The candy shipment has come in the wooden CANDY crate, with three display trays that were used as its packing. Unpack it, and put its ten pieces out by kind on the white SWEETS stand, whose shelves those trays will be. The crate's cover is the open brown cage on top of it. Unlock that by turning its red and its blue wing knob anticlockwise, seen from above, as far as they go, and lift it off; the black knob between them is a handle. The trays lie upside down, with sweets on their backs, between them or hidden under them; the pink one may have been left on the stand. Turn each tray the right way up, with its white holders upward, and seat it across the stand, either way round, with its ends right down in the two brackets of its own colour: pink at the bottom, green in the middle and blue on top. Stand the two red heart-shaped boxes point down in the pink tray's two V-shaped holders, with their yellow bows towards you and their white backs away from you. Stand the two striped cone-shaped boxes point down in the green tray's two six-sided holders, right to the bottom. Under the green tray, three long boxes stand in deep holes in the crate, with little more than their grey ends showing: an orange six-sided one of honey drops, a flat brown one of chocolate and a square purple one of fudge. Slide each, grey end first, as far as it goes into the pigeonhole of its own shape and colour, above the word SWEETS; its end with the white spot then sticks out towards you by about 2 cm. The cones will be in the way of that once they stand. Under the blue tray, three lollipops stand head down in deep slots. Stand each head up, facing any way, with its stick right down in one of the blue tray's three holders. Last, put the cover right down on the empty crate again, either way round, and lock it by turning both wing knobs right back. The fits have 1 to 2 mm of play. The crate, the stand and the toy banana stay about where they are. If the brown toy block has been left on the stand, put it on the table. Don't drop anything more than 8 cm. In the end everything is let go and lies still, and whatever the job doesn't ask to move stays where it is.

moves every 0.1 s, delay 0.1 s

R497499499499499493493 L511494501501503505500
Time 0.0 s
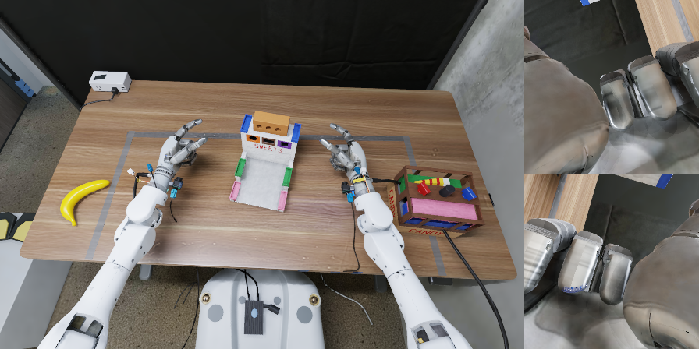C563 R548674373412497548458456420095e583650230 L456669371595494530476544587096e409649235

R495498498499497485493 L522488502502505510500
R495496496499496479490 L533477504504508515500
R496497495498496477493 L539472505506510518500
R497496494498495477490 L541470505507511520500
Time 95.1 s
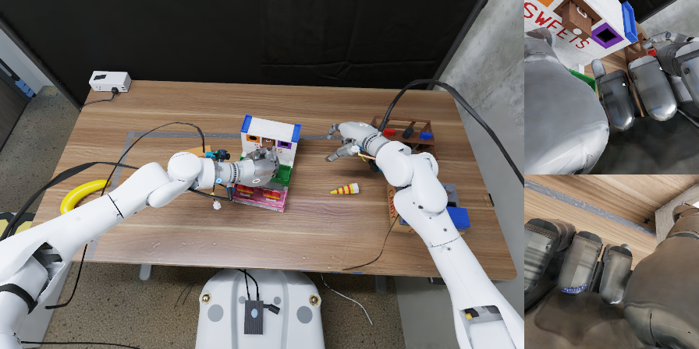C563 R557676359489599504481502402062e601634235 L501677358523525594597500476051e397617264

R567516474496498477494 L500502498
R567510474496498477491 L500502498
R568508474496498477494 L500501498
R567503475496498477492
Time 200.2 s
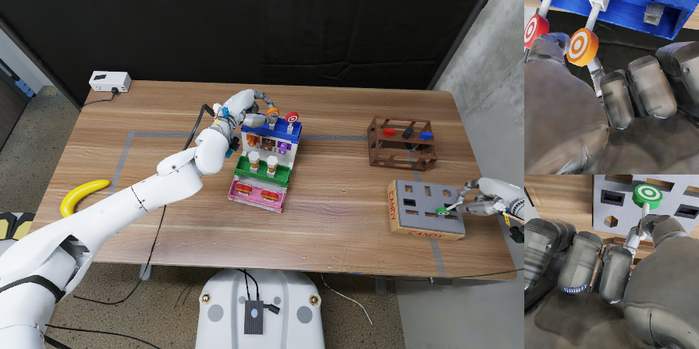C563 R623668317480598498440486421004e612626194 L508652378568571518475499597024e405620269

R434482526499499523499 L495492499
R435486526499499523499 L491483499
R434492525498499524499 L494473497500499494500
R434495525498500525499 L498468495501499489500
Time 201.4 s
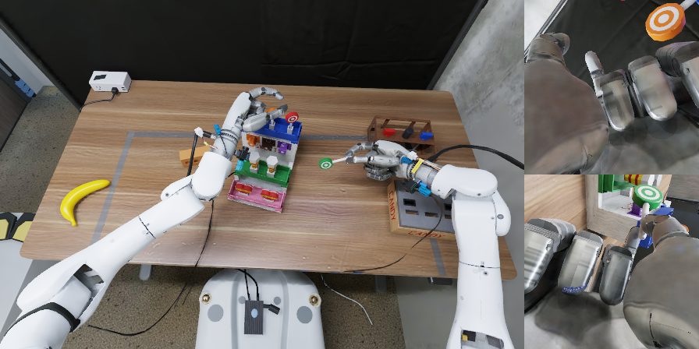C563 R552654347404525491490433426004e590646229 L512632368597509523476513596024e410637256

R464467529498501526499 L492501486500499475500
R468466530497501526499 L489502486500499475500
R475464531497501526499 L493501490499498477500
R479462531497501526499 L500499493499499479500
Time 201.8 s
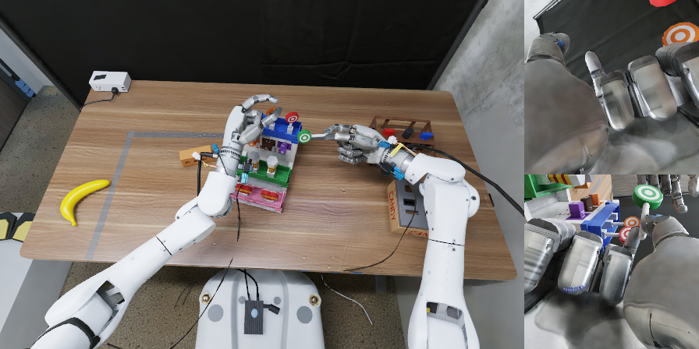C563 R538642358401487491515431429004e579647241 L507630363594476524480519596024e418645250

R486465528498501523499 L512496499500500487500
R490469526498500521499 L519494505499499495500e525505503
R497482516499500512499 L514493504
R499491506500500504499e491498507 L505494501
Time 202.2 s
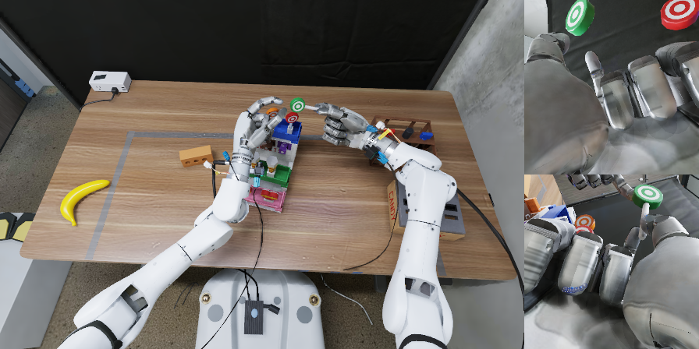C563 R534632367408461492534436431004e570646250 L512628363590465525482522596024e426648249

R502497502e495500502
R501498501
R501498501
hold
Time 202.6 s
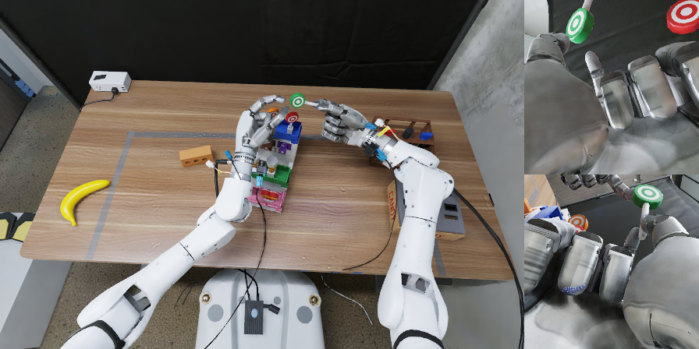C563 R534631367409460492534436431004e569645251 L512628363590465525482523596024e427649249

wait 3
L506499502499500499500
L513499504497500498500
L518496505497500498500
L519493505
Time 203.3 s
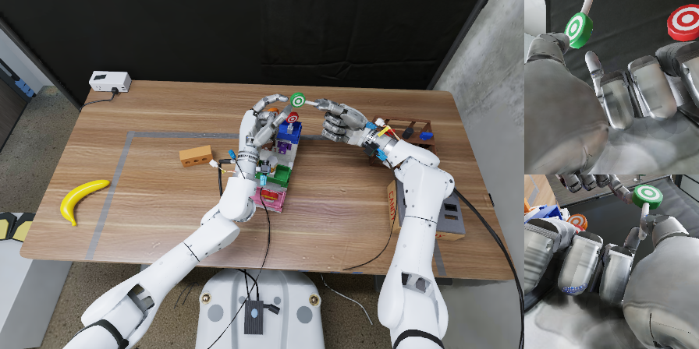C563 R534631367409460492534436431004e569645251 L516628364590464527482526595024e430649250

L514493505
L510495504
L505498502500501500493
L503500501500501500493
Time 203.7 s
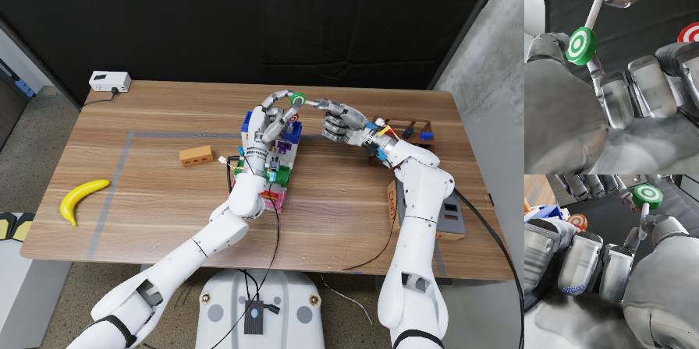C563 R534631367409460492534436431004e569645251 L520625366589464526482526595023e433648251

L501501501500500500479
L501500500500500500482
L501500500500500500495
L501500500500500500495
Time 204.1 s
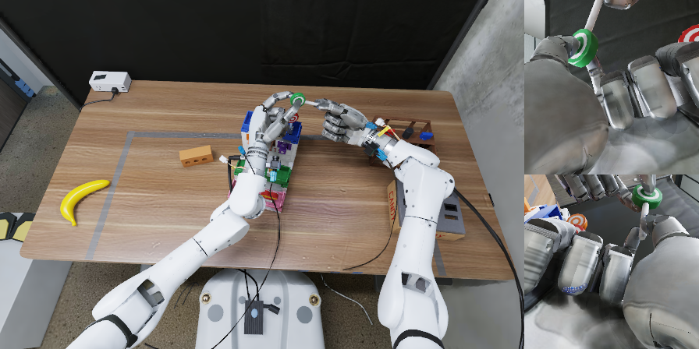C563 R534631367409460492534436431004e569645251 L520626366589464526482526595009e433648252

L501500500500500500495
hold
R500500499500500500522
R500500499500500500522
R500501500500500500512
hold
R510506501
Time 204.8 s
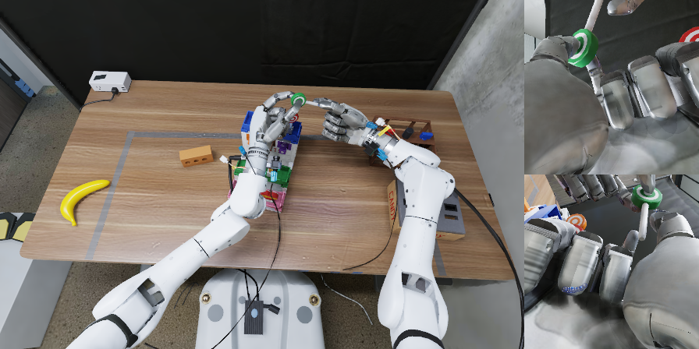C563 R534631367409460492534436430020e570645251 L520626366589464526483526595008e433648252

R519509502
R525510503
R526509504
R518515506501502492500 L500497499500501507495
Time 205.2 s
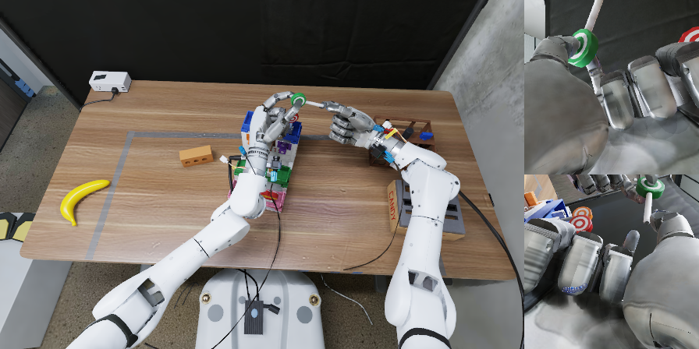C563 R542635368409460492534437431020e573644252 L520626366589464526483526595008e431647252

R510521508501504485500 L500494499499501513495
R508526509502505480500 L495487497501501518495
R511531509502505478500 L493486496501502522495
R517533509501505476500 L489488496501502525495
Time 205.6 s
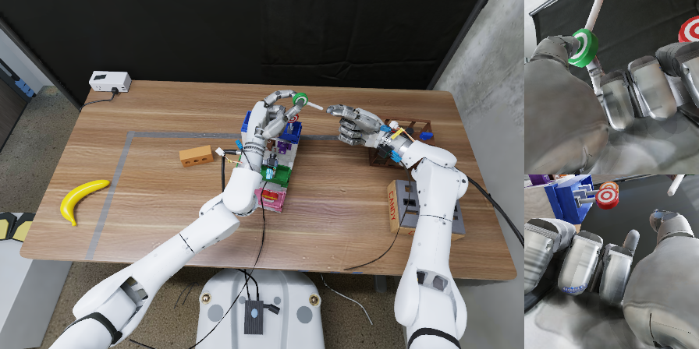C563 R547645372401485498512432428020e577642251 L521624365596487525479524595008e421643254

R520532509502505476500 L485488496501502525495
R526528509502505476500 L480488496501502525495
R529527509502505476500 L478488496501502525495
R534522509502505475500 L474489497501502525495
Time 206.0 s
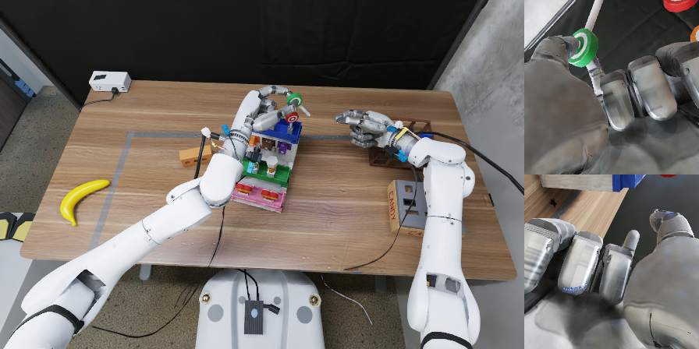C563 R558657376402520506482434427020e582641250 L516623363595522521475516596008e406633257

R536520508502505475500 L472490497501502525495
R540516508502505475500 L467499508502502525495
R542513508502505476500 L464508519502502525495
R545508507502505476500 L464522535501501523495
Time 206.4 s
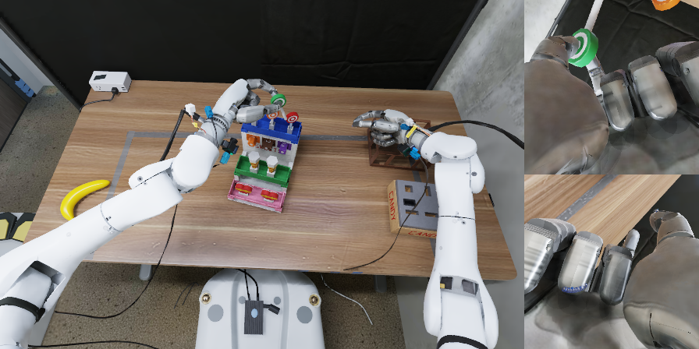C563 R574665379416552514455446429020e588638248 L506625365583553517476506597008e396620261

R547504507502505475500 L466528546501501519495
R550503506502505475507 L472530542500500513495
R551504505502505476507 L479528534500500509495
R552508504502505476507 L491524518500500505495
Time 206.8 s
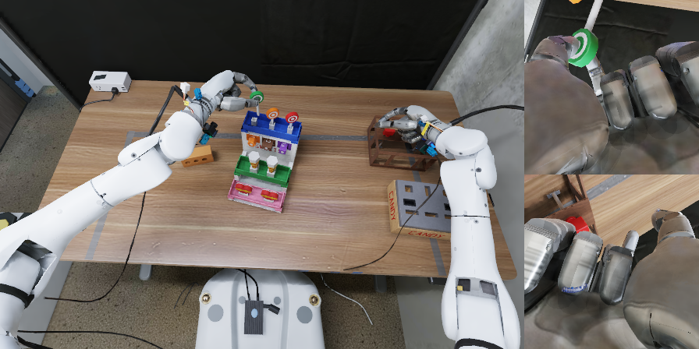C563 R595667381440578521434468432026e594635247 L495638380570570517476500597008e396614266

R551511503502505475505 L497521508
R548516501501505477507 L502511501
R544519499501504480506 L501506499
R532515498500503485506 L501501499
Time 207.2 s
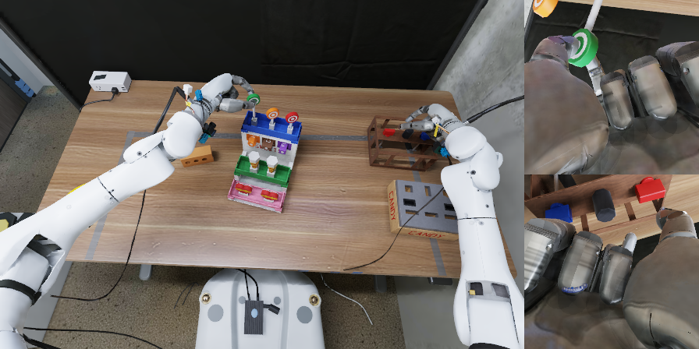C563 R615671382470592527423493437034e597633245 L494643382569571517476500597008e398615267

R523512497500503490500
R510506499500501495500
R504504498
hold
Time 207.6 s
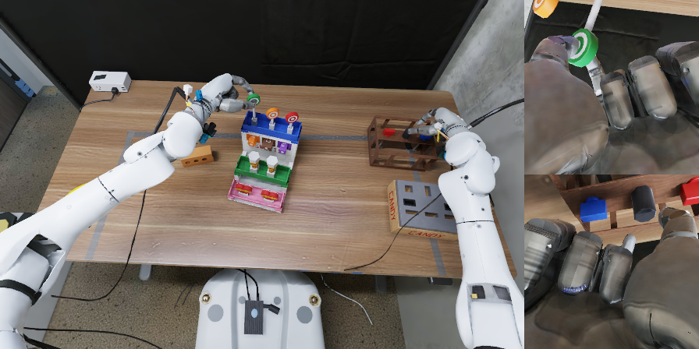C563 R620674381479594527421500439037e598633245 L494643382569571517476500597008e398615267

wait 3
R499507501 L501502499501500501495
R498514503 L500504498502500502495
R497518503 L500507497
R496517504 L500507498
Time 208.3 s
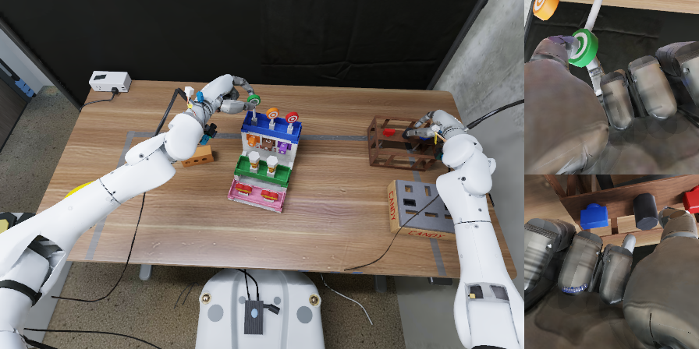C563 R620678381480594527421500439037e597633245 L495644382568571518476498597008e398616266

R497513503 L499506500
R497509502 L498505501
R499503502501500500493 L499506501
R499500502501500500493 L499507501
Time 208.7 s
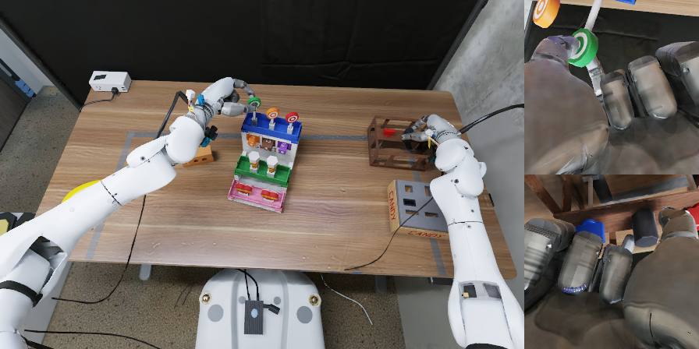C563 R619683382480594527421500439036e595634246 L494646382568571518476498597008e398616266

R499500501500500500475 L499508501
R500500501500500500478 L499508501
R500500501500500500490 L500507500
R499500501500500500490 L500504499
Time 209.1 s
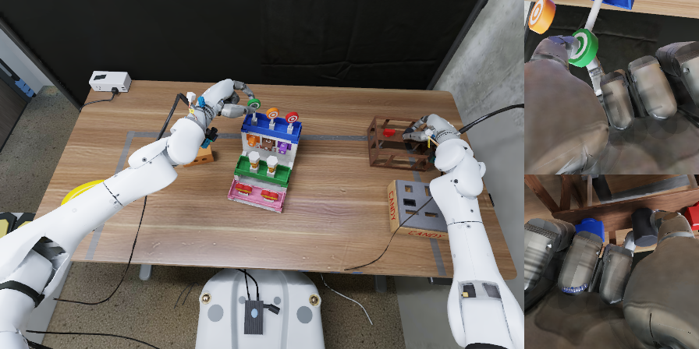C563 R619682382480594527421501439022e595634246 L494648382568571519476498597008e399617266

R499500500500500500490
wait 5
R500491500 L500504500500499499495
R500483500 L500508500
R502473498 L500510499
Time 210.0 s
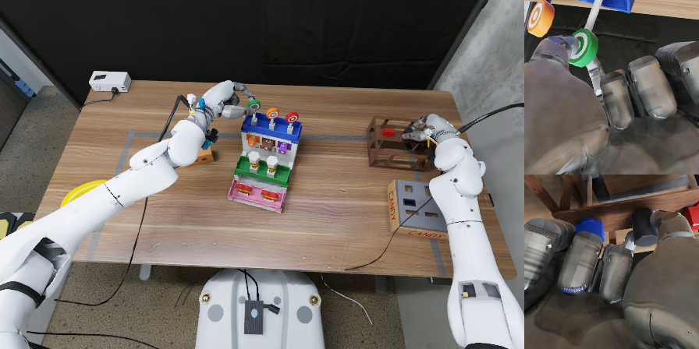C563 R618681382479594526421500438022e596634245 L494649382568571519475498597008e399618266

R504467494 L500510500
R507462477 L500508500
R508460460 L500506500
R510460448 L500503500500500500522
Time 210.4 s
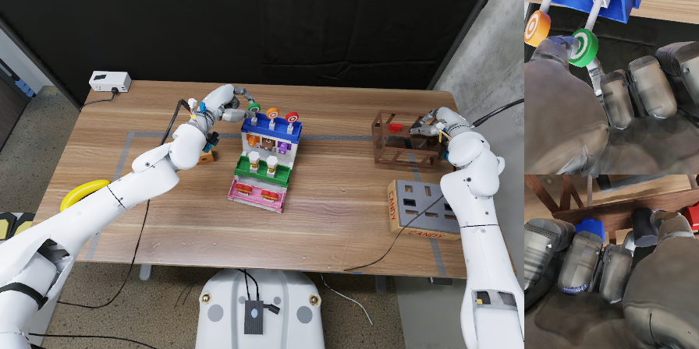C563 R619666374479594527421500439022e601633237 L494652382568571519475498597008e399619265

R509461444500501499490 L500502500500500500522
R510470438 L500502500500499500513
R510478434
R511497430 L497491499
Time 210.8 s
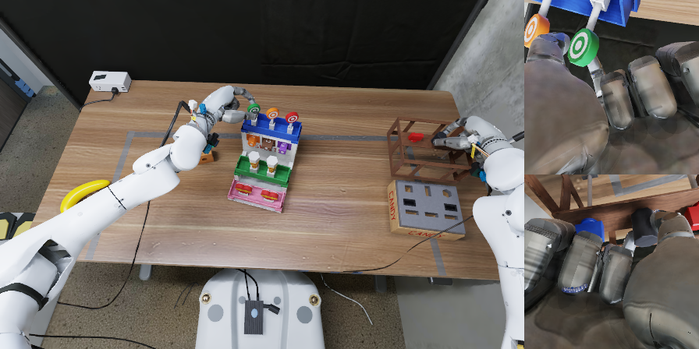C563 R621652351479594528421500439022e608632217 L494653382568571520474498597024e399618265

R512508428 L493481498
R510520435 L482475494501504504500
R509524443 L472475490501509507500
R506525465e484511464 L460486485501514512500
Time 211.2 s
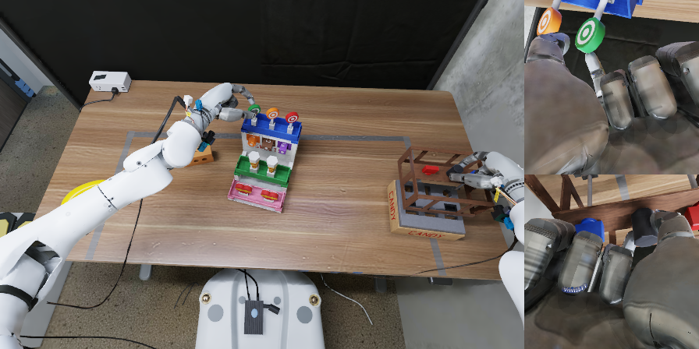C563 R624656326479594528421501439022e606635196 L491646377567573513483498598024e394614263

R504525484e487509483 L452498481501517515500
R502513496 L445507479501517516500
R502505499 L441509478501517516500
L439509478500516516500
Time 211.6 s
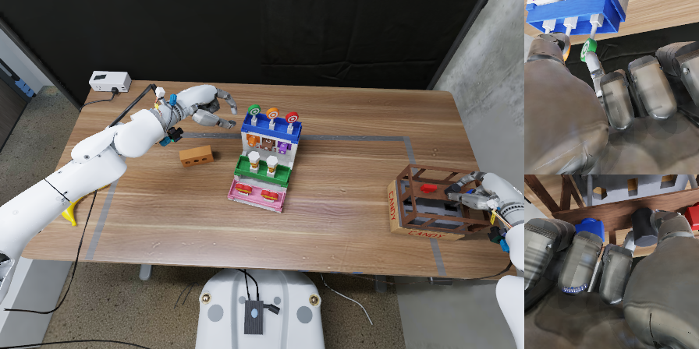C563 R624663322479594527421500439022e602637188 L475648366551586497513496599024e385605259

R502499500 L437508479501516515500
R501498501 L445505483501513512500
R501498501 L453504487500509510500
R501498501 L473501495501504506500
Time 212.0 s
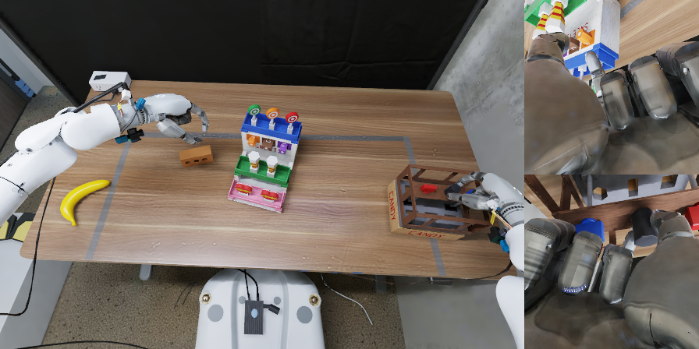C563 R624663322480594527421500439022e602637188 L455652357534593487535500594024e382600256

R501499501 L488498503
L497498503
L498498502
L499498502
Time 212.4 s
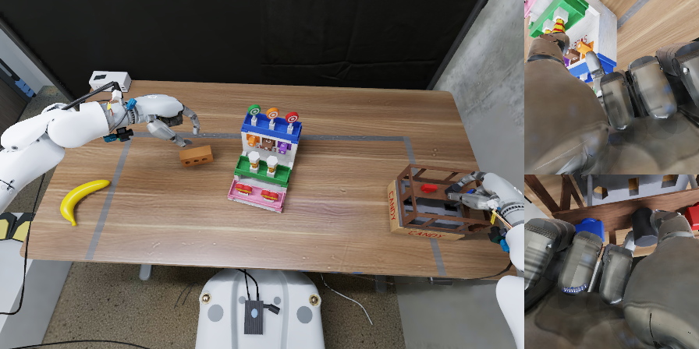C563 R624663322480594527420500439022e602637188 L452652357532594488535500594024e382599256

L498498502
L499499501
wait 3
R500503500500501500490
R499506500
R498508499
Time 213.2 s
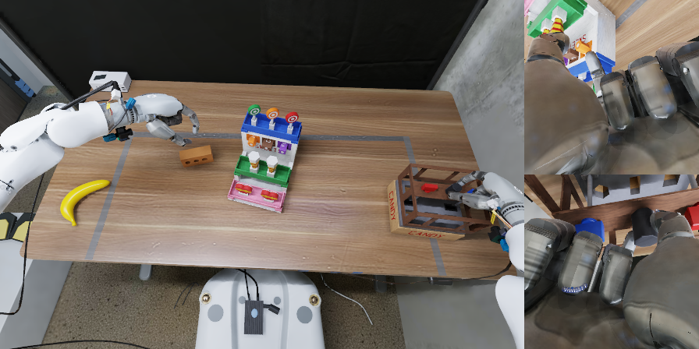C563 R625663323481594528420501440022e602638188 L452651357532594489535500594024e381599256

R499508499
R500508499
R499509499
R499509499
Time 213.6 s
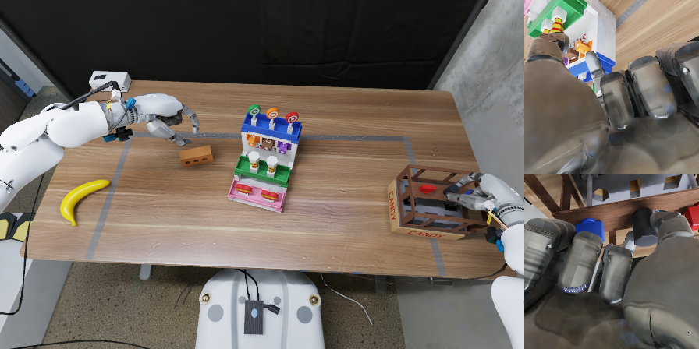C563 R625665323481594528420501440022e601638188 L452651357532594489535500594024e381599256

R499509499
R499509499
R499508498
R499506498
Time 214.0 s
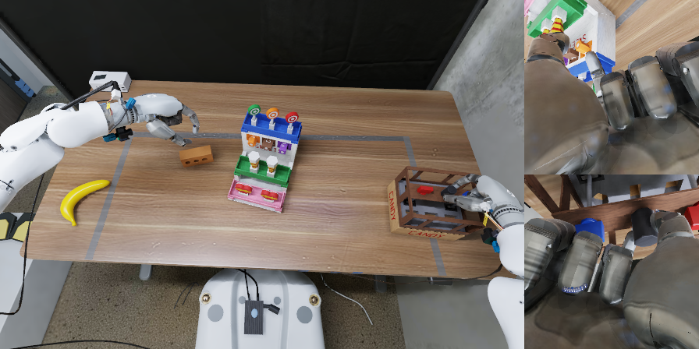C563 R624668323480594528420501440022e601639188 L452651357532594489535500594024e381599256

R500504498
R500503499
R500502499
R499502499
R499502499
R500502499
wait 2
R500501499500500500521
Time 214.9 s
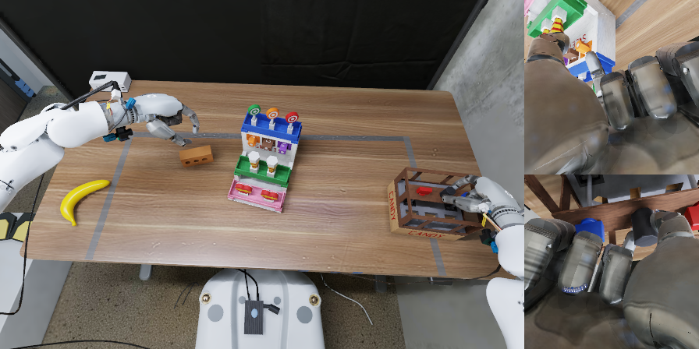C563 R624668323480594528420501440022e600639188 L452651357532594489535500594024e381599256

R500500499500500500521
R500500500500500500512
hold
R500489499
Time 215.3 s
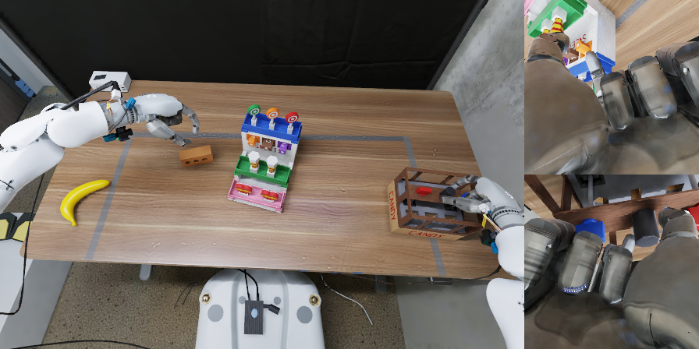C563 R625669322480594528420501440037e601639188 L452651357532594489535500594024e381599256

R501479497
R509468499502496501500
R516466500503493503500
R528475499505490504500
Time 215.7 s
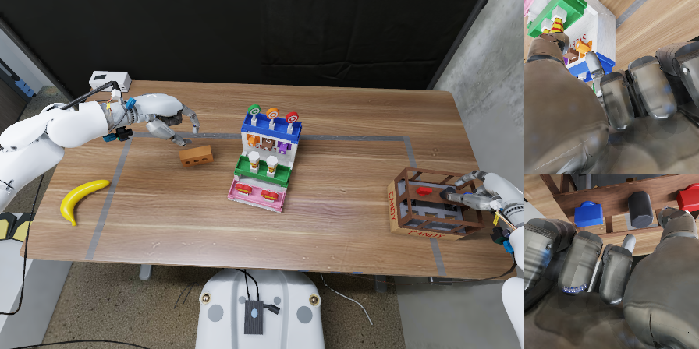C563 R626659322476593527424499435037e603637188 L452651357532594489535500594024e381599256

R531485500506487505500
R533502497505488505492
R530511497504489505492
R525515496503491505493
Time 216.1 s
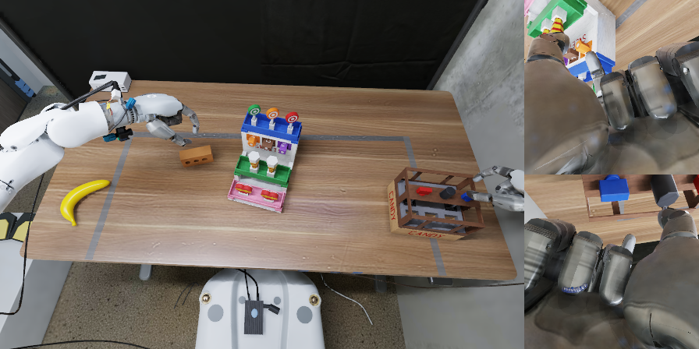C563 R636658320464589528439500421032e606634191 L452651357532594489535500594024e381599256

R521514496503493504500
R512508499502496502500
R505503501
R500498502
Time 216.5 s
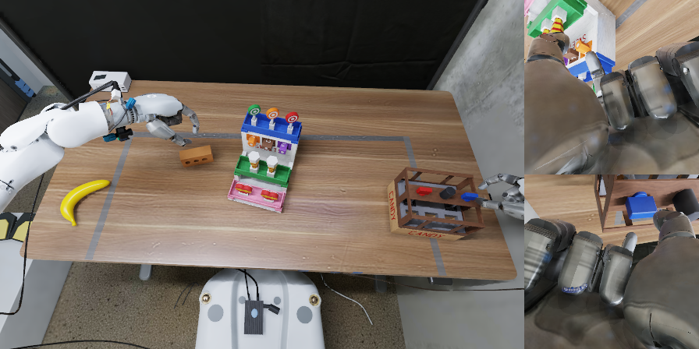C563 R641662319459587528444500417027e608632195 L452651357532594489535500594024e381599256

hold
hold
R497505502500502500500
R495512503500503500500
R493518502
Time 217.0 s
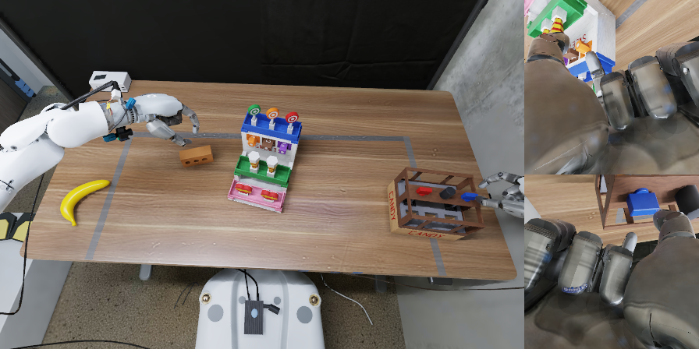C563 R640663320460587530442501418027e608633195 L452651357532594489535500594024e381599256

R494520502
R496515501
R497510501
R499505501500501500492
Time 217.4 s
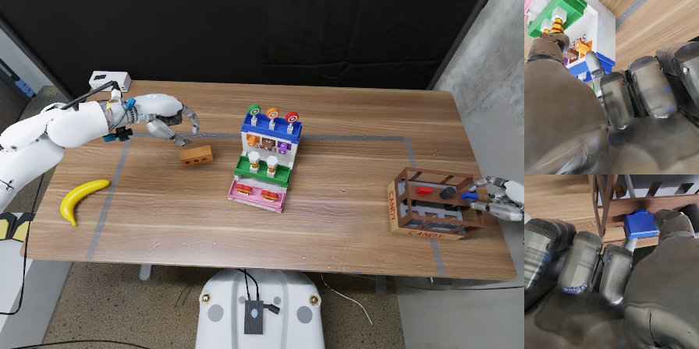C563 R639669321460587529442500419027e606635195 L452651357532594489535500594024e381599256

R500502501500501500492
R499500500500500500480
R499500500500500500483
R499501500500500500494
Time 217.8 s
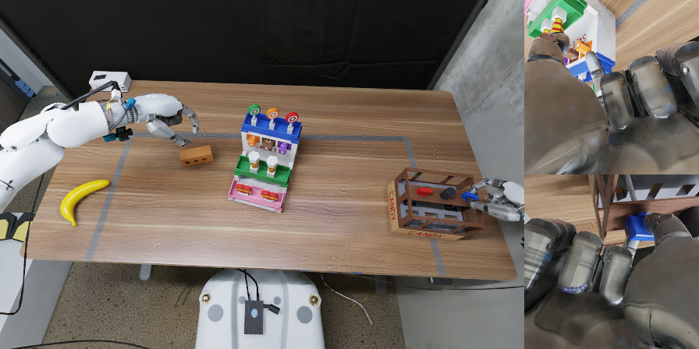C563 R639670321460587529441500419009e606635195 L452651357532594489535500594024e381599256

R499500500500500500494
R500502500500500500494
R500503500
R500503500500505500494
R500503500500509500494
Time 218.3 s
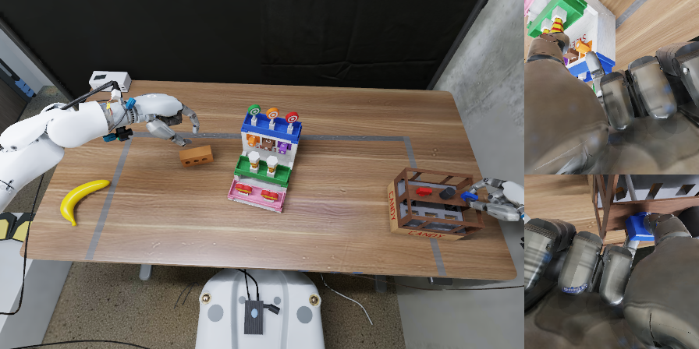C563 R639670321461587531439501421009e605636194 L452651357532594489535500594024e381599256

R499503498500512501494
R499503498499515501494
R499502498499515500494
R498503498500515500494
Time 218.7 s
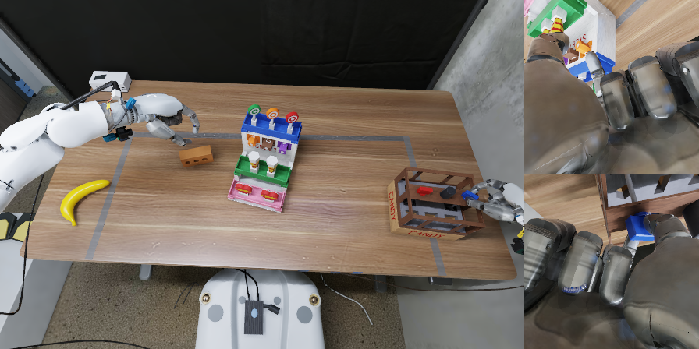C563 R639670321467587538425500434009e599641189 L452651357532594489535500594024e381599256

R498503498500515500494
R498503498500515500494
R498503499499515500494
R498503499499515501494
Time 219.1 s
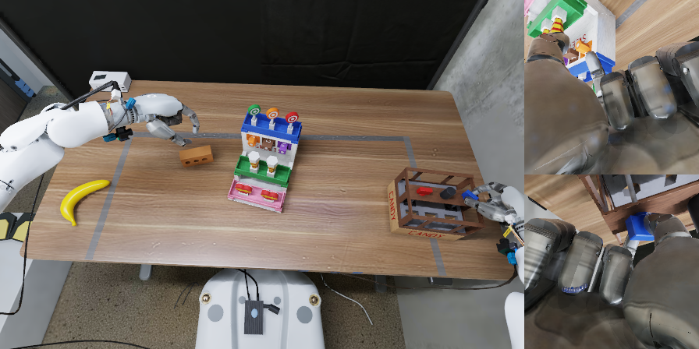C563 R639670321477587544412501452009e592646188 L452651357532594489535500594024e381599256

R498502499500515501494
R498503500500516501494
R498503500500516501494
R498503500500516501494
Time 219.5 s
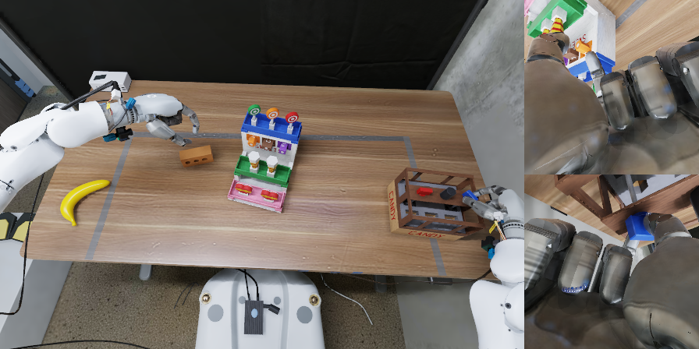C563 R639670321487587549404501473009e587650191 L452651357532594489535500594024e381599256

R498503500500514501494
R498503501500513501494
R498503501499512501494
R498503501499511501494
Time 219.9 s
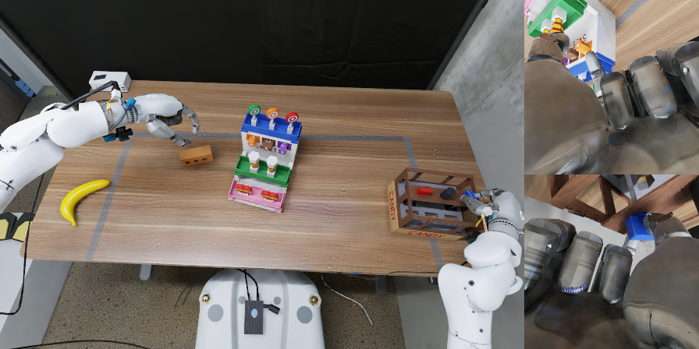C563 R639670321497587550400501492009e582653198 L452651357532594489535500594024e381599256

R499503501500506501520e486507513
R499503501500501501520e486507506
R500503499500500501512
hold
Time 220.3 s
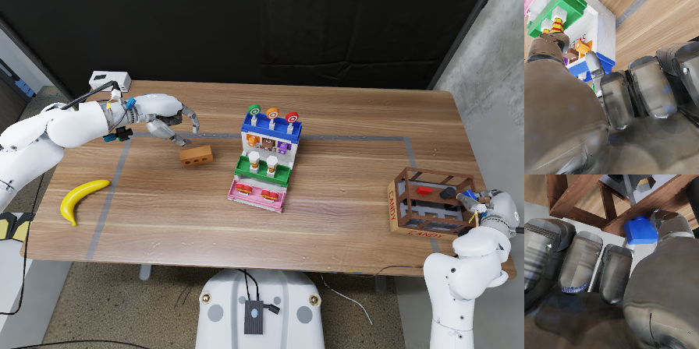C563 R639671321499587550400500497023e579655202 L452651357532594489535500594025e381599256

hold
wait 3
R500492498
R500484496
R497473500501495498500
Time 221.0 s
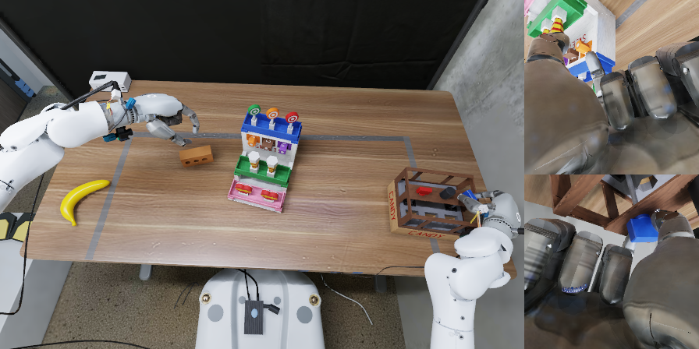C563 R639668320499587550400500498023e580655201 L452651357532594489535500594025e381599256

R493469503502490497500e507496492
R486473507503484495500e502497484
R481480510503480494500
R476490507503478494500
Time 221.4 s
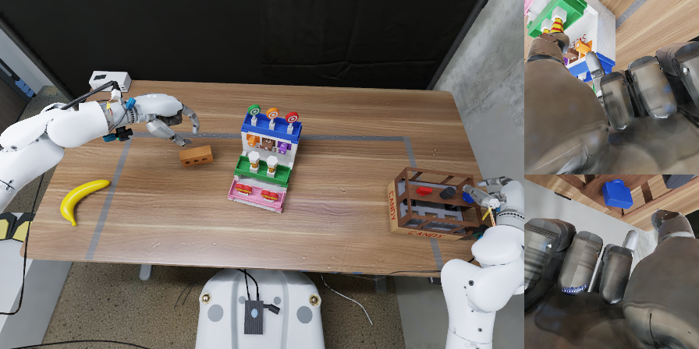C563 R632657325492585552403506475023e583653196 L452651357532594489535500594025e381599256

R476494503503478493500
R474503497502479494500
R474511494502479494500
R475517491502481494500
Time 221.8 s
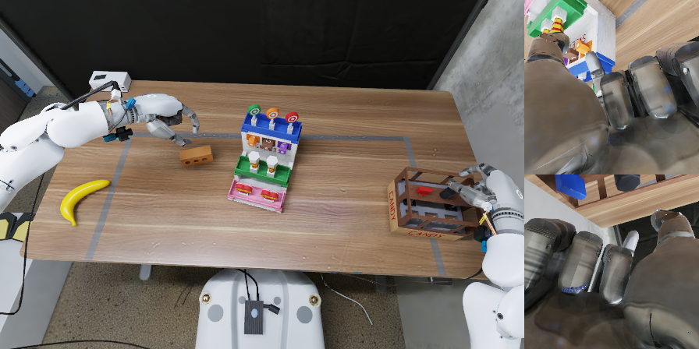C563 R620655327482583553418518446023e584650186 L452651357532594489535500594025e381599256

R476520489501483494500
R480518489500486496500
R485514490500489497500
R494508494500495498500
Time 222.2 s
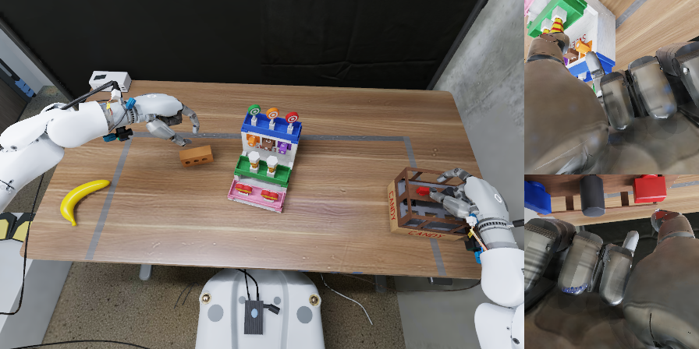C563 R611661324477583551433524430023e586647180 L452651357532594489535500594025e381599256

R500505497
hold
hold
hold
